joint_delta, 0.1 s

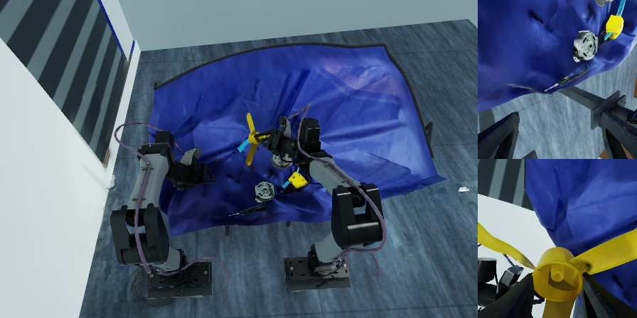R joints 5 91 52 11 -50 47, 399 -61 225, 49 82 -29, 18 -42 -89, 40. L joints 1 87 67 -67 37 5, 270 136 175, 6 -60 -80, -10 -80 60, 70. Camera -129 33 992, 51 -2 -86, -5 -100 -1

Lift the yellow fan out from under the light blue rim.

R502504426727425611495 L536559599408557475499
